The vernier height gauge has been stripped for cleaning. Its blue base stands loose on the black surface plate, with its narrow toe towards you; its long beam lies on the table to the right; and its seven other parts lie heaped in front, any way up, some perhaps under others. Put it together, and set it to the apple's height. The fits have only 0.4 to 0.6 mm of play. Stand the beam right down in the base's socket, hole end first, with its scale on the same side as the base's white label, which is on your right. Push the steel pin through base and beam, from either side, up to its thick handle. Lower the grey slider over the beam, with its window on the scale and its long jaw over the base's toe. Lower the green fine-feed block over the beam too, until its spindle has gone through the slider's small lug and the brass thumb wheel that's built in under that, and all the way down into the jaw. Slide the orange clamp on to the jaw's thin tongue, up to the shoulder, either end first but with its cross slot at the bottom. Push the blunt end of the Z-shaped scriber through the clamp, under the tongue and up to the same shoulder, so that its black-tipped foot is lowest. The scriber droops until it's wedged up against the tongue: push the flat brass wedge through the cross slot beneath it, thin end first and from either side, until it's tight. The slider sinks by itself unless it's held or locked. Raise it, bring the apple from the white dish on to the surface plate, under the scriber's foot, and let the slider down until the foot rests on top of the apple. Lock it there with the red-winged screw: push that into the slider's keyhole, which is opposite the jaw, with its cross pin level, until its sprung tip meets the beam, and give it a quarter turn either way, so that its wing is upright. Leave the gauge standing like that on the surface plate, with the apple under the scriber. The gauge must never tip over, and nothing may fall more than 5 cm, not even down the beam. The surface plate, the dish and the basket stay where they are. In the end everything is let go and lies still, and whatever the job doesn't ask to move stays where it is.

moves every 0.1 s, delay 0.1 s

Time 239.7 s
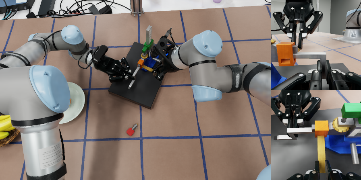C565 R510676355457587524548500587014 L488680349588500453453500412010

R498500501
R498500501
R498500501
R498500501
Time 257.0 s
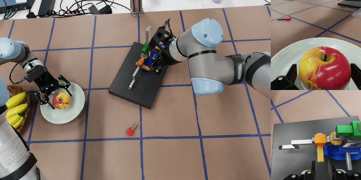C565 R507667357457587525549499587025 L410694323561540432426500433089

L500499500500500500460
L500499500
L500499500500500500460
L500499500500500500460
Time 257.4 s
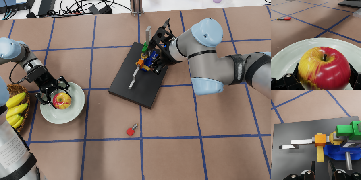C565 R507667357457587525549499587025 L410694323561540432426500433074

L500493500500500500460
L500487500500500500460
L500482500
L500479500
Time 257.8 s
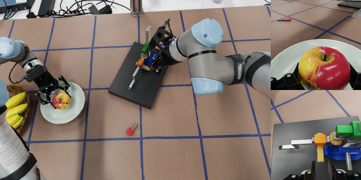C565 R507667357457587525549499587025 L410692323561540432426500433074

L500477501
L500476501
L500475501
L500478501
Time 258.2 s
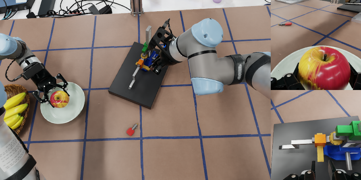C565 R507667357457587525549499587025 L410687323561540432426500433074

L499484501
L499490501
L499495501
L499498501
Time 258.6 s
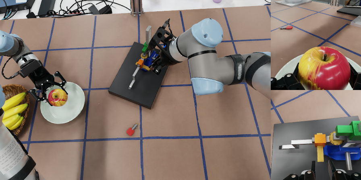C565 R507667357457587525549499587025 L410682323561540432426500433074

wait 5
L510500504501497502490
L535500515502488506490
L567496530504477510490
L595490541504468511490
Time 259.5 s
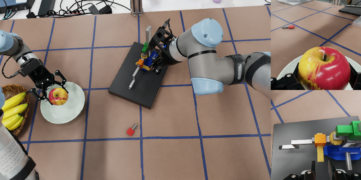C565 R507667357457587525549499587025 L413682325563542435428499430074

L606483546504464509490
L594481540503468506490
L567484528502477503490
L542488516501486501490
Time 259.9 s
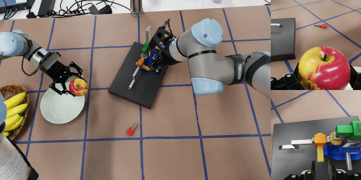C565 R507667357457587525549499587025 L435679335574550455450496414074

L523493508501493500490
L511497503500497500490
L506499501
L503500499
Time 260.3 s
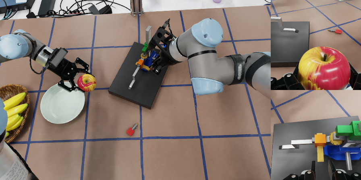C565 R507667357457587525549499587025 L442677338577551462457497410074

L502500499
hold
hold
hold
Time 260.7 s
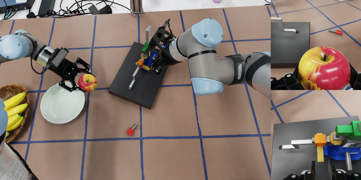C565 R507667357457587525549499587025 L443677338577551462458497409074

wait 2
L504502502500498500490
L515506507501494499490
L531511513501489499490
L549514518501483497490
L563514521501479495490
L571511520500477493490
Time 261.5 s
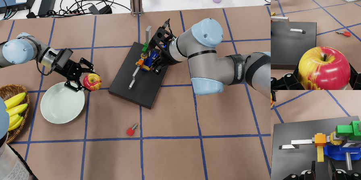C565 R507667357457587525549499587025 L449679341581550469465498406074

L572505516500478491490
L565500511499480490490
L551497507499485491490
L534496503500490493490
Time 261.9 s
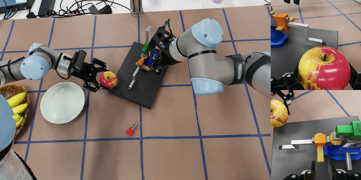C565 R507667357457587525549499587025 L468681346589544486484499401074

L520497502500494496490
L510498501500497498490
L505498501
L502499500
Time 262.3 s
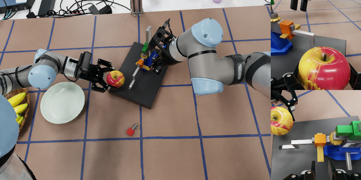C565 R507667357457587525549499587025 L472681346591541490489500401074

hold
hold
hold
hold
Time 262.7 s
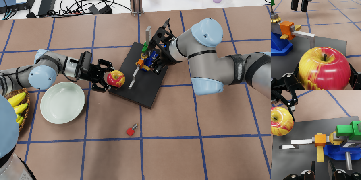C565 R507667357457587525549499587025 L473681346591541490489500401074

hold
R500500500500501500500
R499500499499504499500
R498499499497508497500
R497498498496512495500
R496496498495517493500
R495493498495522491500
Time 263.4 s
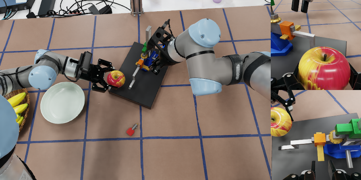C565 R507667356460588525554500584025 L473681346591541490489500401074

R495490497496527490500
R494486497498531489500
R494481497500534489500
R494477497502536489500
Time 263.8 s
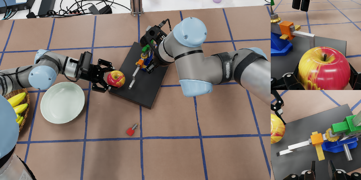C565 R506666356474592528570498571025 L473681346591541490489500401074

R493472496504537490500
R493469496506537491500
R493466496509536493500
R493464496510533495500
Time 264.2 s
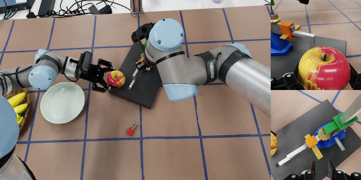C565 R505660355492593536588489547025 L473681346591541490489500401074

R493465496511530496500
R493467496511526497500
R494472496510521498500
R495478497508515499500
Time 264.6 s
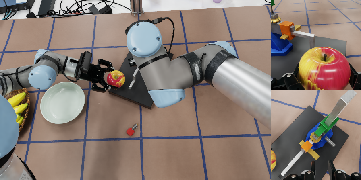C565 R503651354508589545597482519025 L473681346591541490489500401074

R496485498505510500500
R497490499503506500500
R498494499502503500500
R499496500
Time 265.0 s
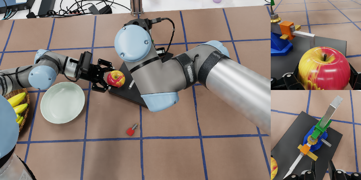C565 R503648353511587547598481511025 L473681346591541490489500401074

R499497500
R499498500
hold
hold
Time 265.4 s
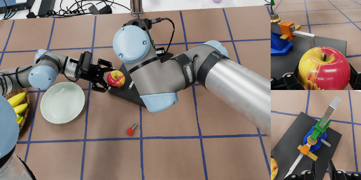C565 R502648353512587548598481510025 L473681346591541490489500401074

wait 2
R500501503501502500500
R499506509504507500500
R498512517508515500500
R496520525514523501500
R494526531519530502500
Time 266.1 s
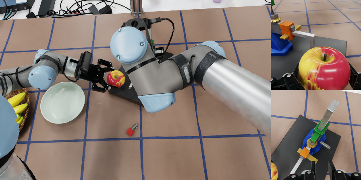C565 R502648356515585551598481501025 L473681346591541490489500401074

R491529533524535504500
R489530532527536505500
R489528527529535506500
R489525521527530507500
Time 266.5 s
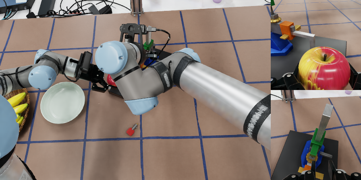C565 R500654364529574561595488470025 L473681346591541490489500401074

R491520514521523506500
R494514508514515504500
R497510504508509502500
R499507502504505501500
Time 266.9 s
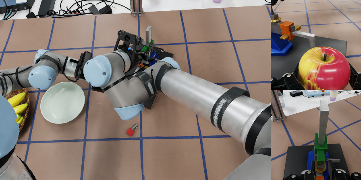C565 R498658367537565567588499452025 L473681346591541490489500401074

R500505501
R500504500
R500503500
R500503500
